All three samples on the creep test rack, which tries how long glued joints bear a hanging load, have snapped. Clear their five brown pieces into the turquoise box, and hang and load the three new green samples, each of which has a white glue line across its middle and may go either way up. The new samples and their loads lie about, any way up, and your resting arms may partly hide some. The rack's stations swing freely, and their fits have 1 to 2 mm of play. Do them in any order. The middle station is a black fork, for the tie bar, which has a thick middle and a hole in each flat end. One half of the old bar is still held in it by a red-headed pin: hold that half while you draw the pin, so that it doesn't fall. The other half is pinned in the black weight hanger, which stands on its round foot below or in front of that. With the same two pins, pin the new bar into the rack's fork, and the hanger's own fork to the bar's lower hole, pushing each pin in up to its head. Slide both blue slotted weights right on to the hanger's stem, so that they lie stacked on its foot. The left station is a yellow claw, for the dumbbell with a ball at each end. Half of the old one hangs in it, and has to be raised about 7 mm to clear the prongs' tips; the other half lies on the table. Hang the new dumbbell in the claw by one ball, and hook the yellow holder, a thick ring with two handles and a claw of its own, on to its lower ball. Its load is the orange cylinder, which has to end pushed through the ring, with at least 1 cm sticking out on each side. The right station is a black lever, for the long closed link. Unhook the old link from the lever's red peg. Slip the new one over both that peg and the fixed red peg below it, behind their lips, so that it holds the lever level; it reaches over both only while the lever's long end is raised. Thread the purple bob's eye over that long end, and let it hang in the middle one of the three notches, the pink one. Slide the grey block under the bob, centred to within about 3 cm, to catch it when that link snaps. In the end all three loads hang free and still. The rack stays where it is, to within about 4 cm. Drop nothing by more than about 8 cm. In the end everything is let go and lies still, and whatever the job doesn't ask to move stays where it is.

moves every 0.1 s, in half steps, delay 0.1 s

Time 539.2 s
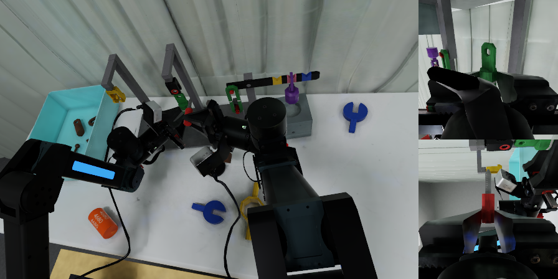C557 R457612334410502544500600497015 L446643364575500567433501575026

L500482500
L500480500
L500482500
L498482500
L500484500
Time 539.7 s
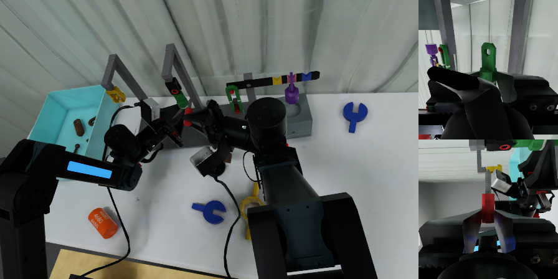C557 R457612334410502544500600497015 L446639364575500567433501575026

L500484500
L498484500
L498484500
L500488500
L500490500
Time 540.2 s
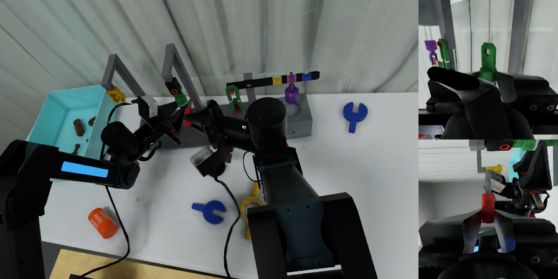C557 R457612334410502544500600497015 L446637364575500567433501575026

L498494500
L498494500
hold
L500496500
L500496500
L498496500
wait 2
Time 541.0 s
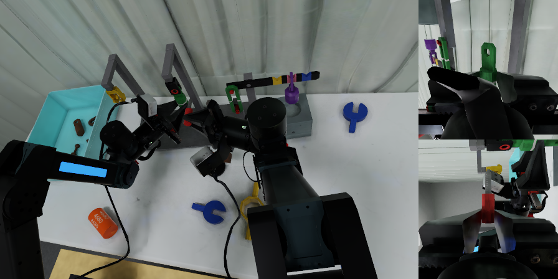C557 R457612334410502544500600497015 L446636364575500567433501575026

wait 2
R489506508
R480512515
R464522530
R454528533
R456528533
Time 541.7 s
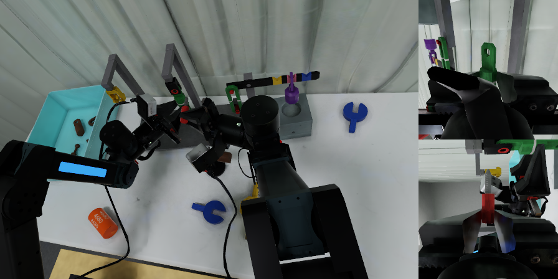C557 R453614337410501544500600498015 L446636364574500567433501574026

R473520522
R481516519
R481514519
R481516519
R482516517
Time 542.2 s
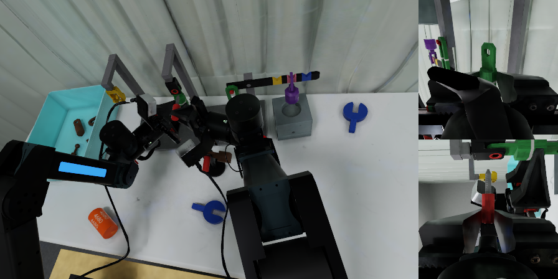C557 R447618343410501544500600498015 L446636364574500567433501574026

R488514514
R488512512
R489510510
R490510512
R492510515
